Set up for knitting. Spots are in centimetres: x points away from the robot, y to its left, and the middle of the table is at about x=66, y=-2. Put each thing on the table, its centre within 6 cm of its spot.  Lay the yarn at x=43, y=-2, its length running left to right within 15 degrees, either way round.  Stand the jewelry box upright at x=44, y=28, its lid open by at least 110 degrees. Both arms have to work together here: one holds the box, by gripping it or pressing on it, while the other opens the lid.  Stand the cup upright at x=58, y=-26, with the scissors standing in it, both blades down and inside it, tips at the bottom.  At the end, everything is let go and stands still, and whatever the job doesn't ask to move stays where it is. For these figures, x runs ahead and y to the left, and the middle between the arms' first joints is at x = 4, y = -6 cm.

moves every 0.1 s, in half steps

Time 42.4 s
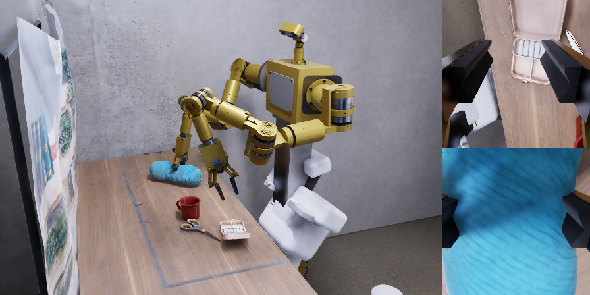C520 R442721740480598508539501592053e507657771 L508681602534594505408534482045e537611580

R500500500500500500460
R500500500500500500460
R500500500500500500460
R500500500500500500460
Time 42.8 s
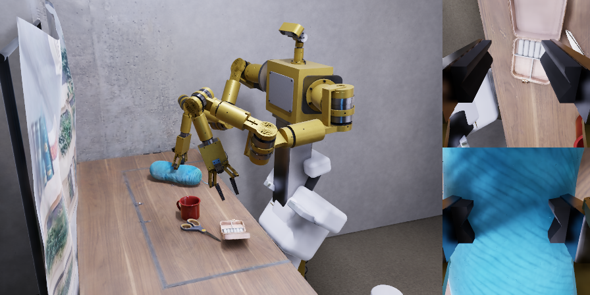C520 R442721740480598508539501592040e506657771 L508681602534594505408534482045e537611580

R500500500500500500460
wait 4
R500486500e498494496
R500462500e491486490
R500458498e489484491
R496476496e494492494
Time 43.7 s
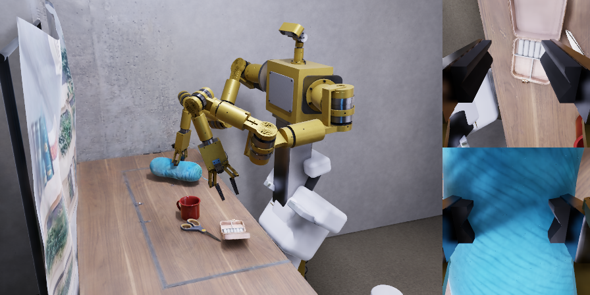C520 R442716740481598508540500592040e505655770 L508681602534594505408534482045e537611580

R498494498
hold
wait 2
R499498490500496500490e498498498
R500490468498484500490e494494496
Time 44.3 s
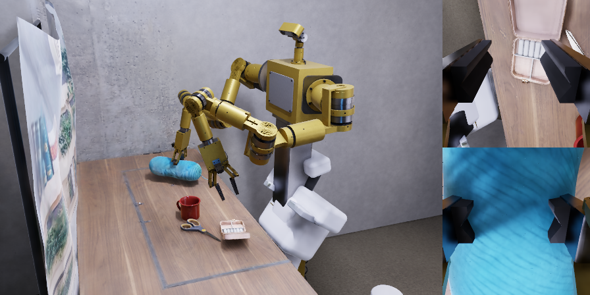C520 R442714739480598507537501593040e504654769 L508681602534594505408534482045e537611580

R501480438494466502490e490490497
R505472410492452504490e486484495
R514464391494440504490e479478491
R526458380494428504490e473470489
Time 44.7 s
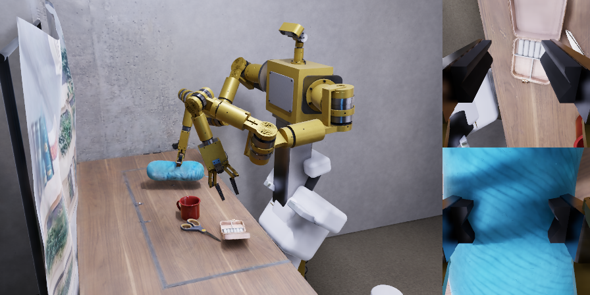C520 R445708717478597493496506600041e501650768 L508681602534594505408534482045e537611580

R537454376494420506490e472468492
R552454379496414508490e470466492
R562458390498412508490e468462492
R571464408500412508490e466458494
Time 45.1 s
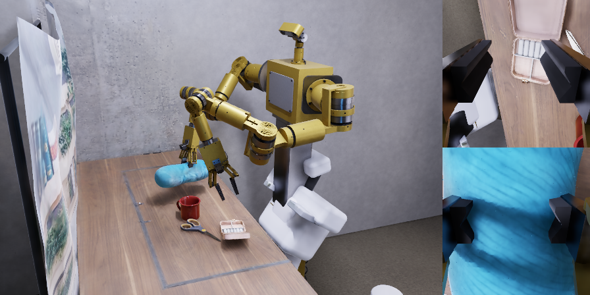C520 R459700692484596477434507575041e495643766 L508681602534594505408534482045e537611580

R576472428502412508490e466458496
R577480446504416508490e468456496
R572486464504422508490e470454496
R559490481506428506490e470454498
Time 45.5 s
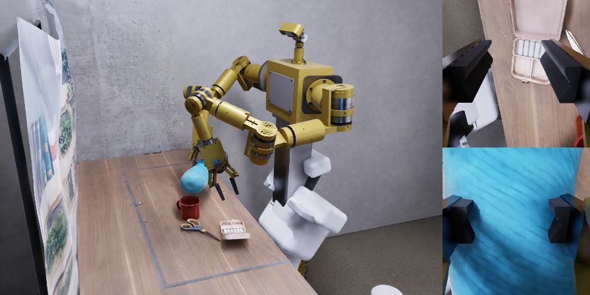C520 R477696681496596473402502520041e489634766 L508681602534594505408534482045e537611580

R550496493508436504490e472452498
R540498502506444504490e474456501
R527496509504452504490e476462503
R517498511504462502490e480466503
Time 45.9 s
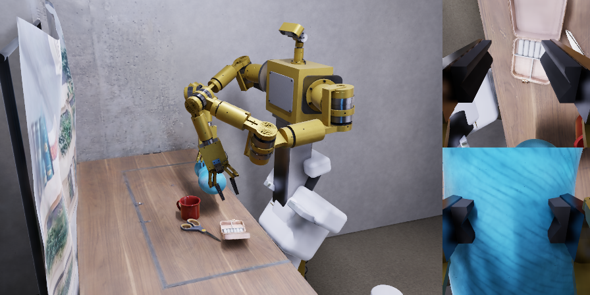C520 R486696681505597477402500478041e484626766 L508681602534594505408534482045e537611580

R509498512504472502490e486472501
R505498510502480502490e490478501
R502498504502490500490e494488500
R496500502e498494498
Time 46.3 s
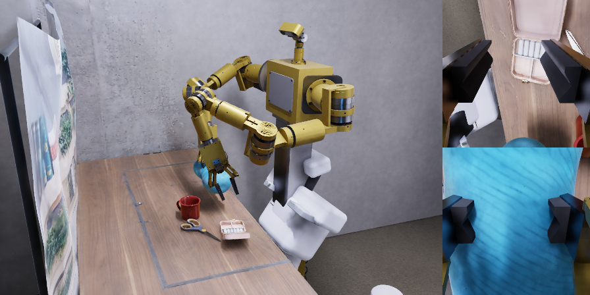C520 R487696683507598480406500466041e482622766 L508681602534594505408534482045e537611580

hold
hold
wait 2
R500530498e502516506
R498596496e511548511
